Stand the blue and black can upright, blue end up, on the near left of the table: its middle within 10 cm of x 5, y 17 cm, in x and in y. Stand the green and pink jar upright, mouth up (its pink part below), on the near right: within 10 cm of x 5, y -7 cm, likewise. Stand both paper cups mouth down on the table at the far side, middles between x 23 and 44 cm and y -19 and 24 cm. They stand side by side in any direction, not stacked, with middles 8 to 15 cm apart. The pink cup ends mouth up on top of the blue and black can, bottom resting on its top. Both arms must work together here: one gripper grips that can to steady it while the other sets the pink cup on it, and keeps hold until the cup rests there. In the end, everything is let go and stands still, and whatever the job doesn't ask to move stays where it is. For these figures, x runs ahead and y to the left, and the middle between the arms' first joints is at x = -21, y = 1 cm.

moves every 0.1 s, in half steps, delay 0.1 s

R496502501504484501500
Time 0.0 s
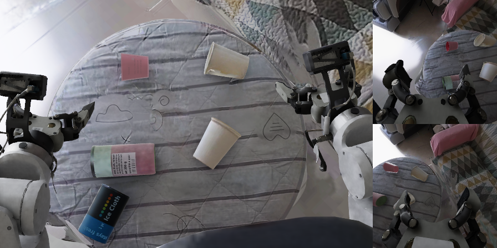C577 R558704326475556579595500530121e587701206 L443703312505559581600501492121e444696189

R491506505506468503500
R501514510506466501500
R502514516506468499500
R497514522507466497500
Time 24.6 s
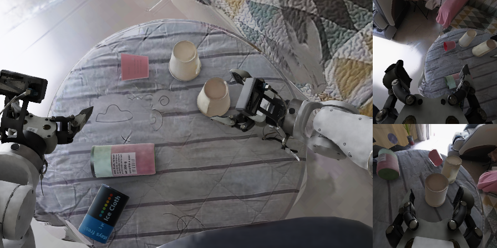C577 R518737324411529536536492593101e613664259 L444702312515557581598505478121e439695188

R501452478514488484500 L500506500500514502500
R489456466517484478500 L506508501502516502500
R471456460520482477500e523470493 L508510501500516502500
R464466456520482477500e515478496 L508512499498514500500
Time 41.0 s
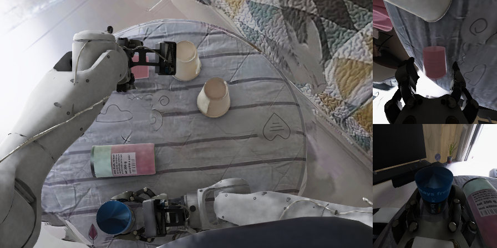C577 R463742259401504489489500599070e586691246 L471750345515593533500534406082e435662256

L503514507e516488512
L499508504
L502504502500502500460
L502504500500502500460
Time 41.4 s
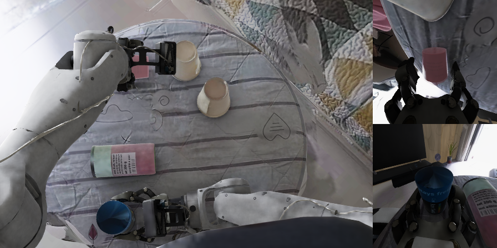C577 R463742259401504489489500599070e586691246 L471752346515593533500534406075e438661257

L502502500500500502469
L504502501500500500471
L504502499500500500471
L502502498500500500471
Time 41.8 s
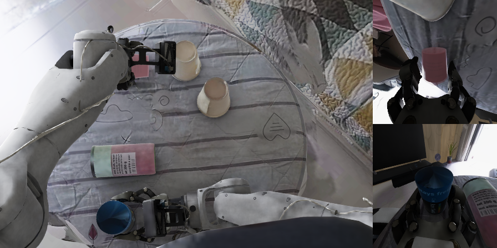C577 R463742259401504489489500599070e586691246 L471752347515593534500534406067e439661257

L504502499
L502502498
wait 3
L499482478491494491490
L496464457484486482490
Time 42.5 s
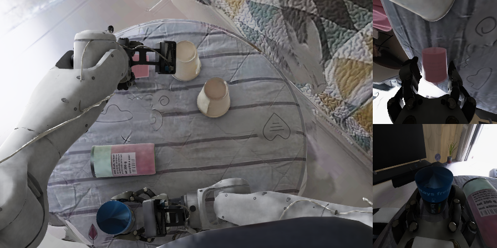C577 R463742259401504489489500599070e586691246 L471752345516593532501533405067e437661257

L488456458483478477490
L490460456481478475490
L492464456479478477490
L488466458479476479490e454490481
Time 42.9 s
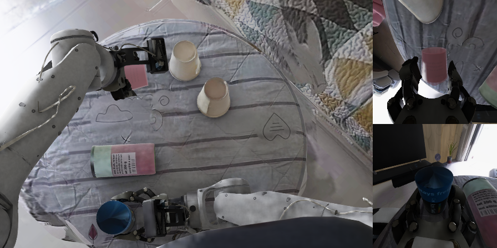C577 R463742259401504489489500599070e586691246 L471745337526594524517520403067e427662252

L491468462479476481490e458486486
L485472464478476485490
L490472468480476483490
L491474466478476483490
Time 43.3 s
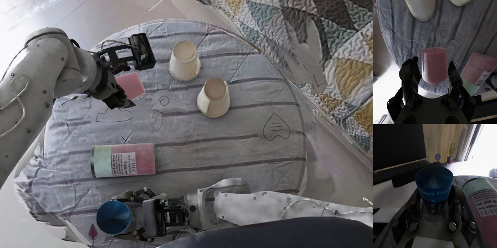C577 R463742259401504489489500599070e586691246 L470739327537592512537497407067e419661248

L489476466476474484490
L490476468476474486490
L490480468475474488490
L490480468477474489490
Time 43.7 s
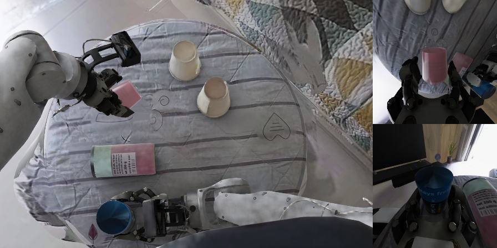C577 R463742259401504489489500599070e586691246 L468734319546589504553476419067e414661245

L490480470477474489490
L490480470475474488490
L492482471475474488490
L492484471475474490490
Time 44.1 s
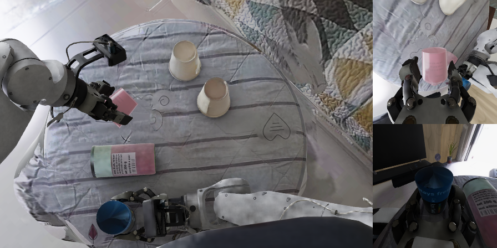C577 R463742259401504489489500599070e586691246 L468730313553585497564457436067e410661241

L492484471475474492490e476488484
L492482473475472492490e474484484
L490484472475474492490
L492484473475474492490
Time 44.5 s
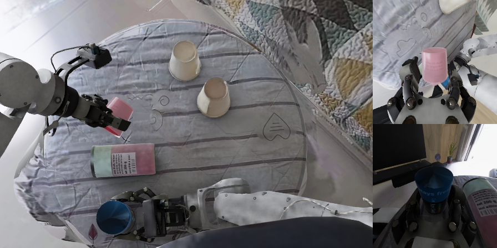C577 R463742259401504489489500599070e586691246 L467727306560580493572443460067e406660238

L492486471475474492490
L494486473477474493490
L494488473475474492490
L494486471475474492490e475484478
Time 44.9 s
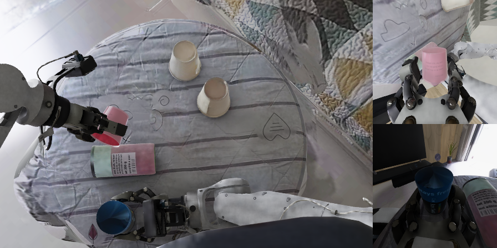C577 R463742259401504489489500599070e586691246 L466724301566575491574434487067e402659233

L494486471475472494490e473482476
L492488473475474494490
L496488471475474492490
L496490473475472494490
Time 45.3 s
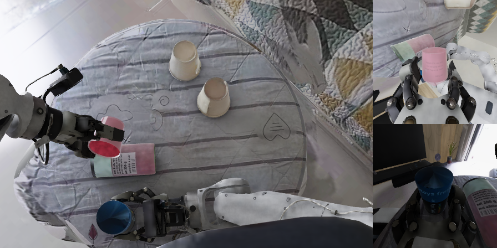C577 R463742259401504489489500599070e586691246 L466722295572569491570430515067e398658228

L496490471475474492490
L496488471475474492490
L496490471475472492490
L498490471477474493490
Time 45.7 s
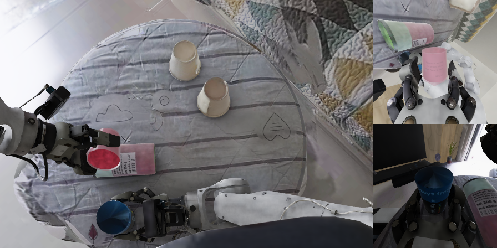C577 R463742259401504489489500599070e586691246 L466720289577564493560432542067e394657221

L496492469475474492490
L498490469475474490490
L498492469475474490490
L498494469475474490490
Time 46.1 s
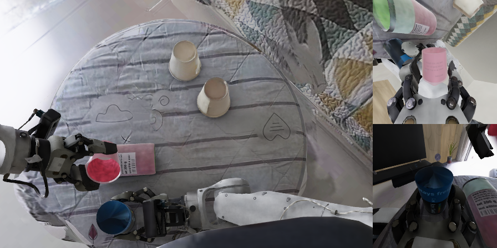C577 R463742259401504489489500599070e586691246 L466718283582557498545439565067e391656213

L498494469475472490490
L501494468475472490490
L501496466475474488490
L501496466475476488490
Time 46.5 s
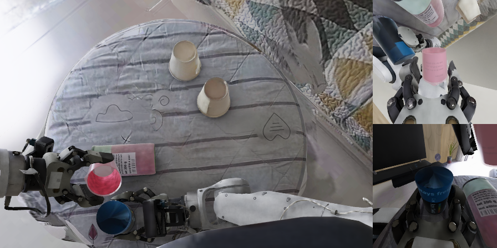C577 R463742259401504489489500599070e586691246 L467716277586551505525450583067e388654205

L501498466475474488490
L503496466476474486490
L503500464476474486490
L503500466476474484490
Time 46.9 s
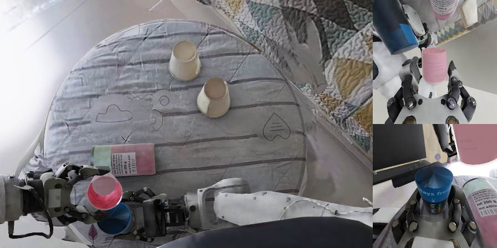C577 R463742259401504489489500599070e586691246 L467716271589544514503464593067e386649198

L503502464476476482490
L503504466478478485490
L501506476485486492490
L503506480489488490490
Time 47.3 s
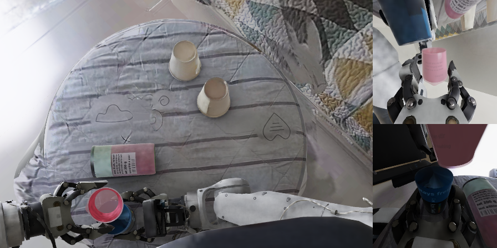C577 R463742259401504489489500599070e586691246 L468716265590536522484480597067e385645193

L502504484488486488490
L503506478485486490490
L502504488491490493490
L502506488491492491490
